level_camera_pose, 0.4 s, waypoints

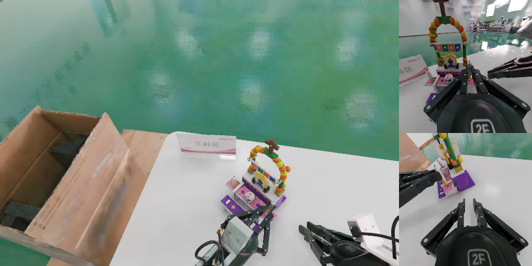R 205 667 206, -44 57 70, 90 27 35, 23. L 109 605 240, 71 16 69, 70 0 -72, 10. Camera 719, -9 76 64, 99 12 0
R551667302456557570590527535023 L527651310571516569570500428010

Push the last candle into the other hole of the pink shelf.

R551667302456557570590527535024 L526652310572515568569499428000
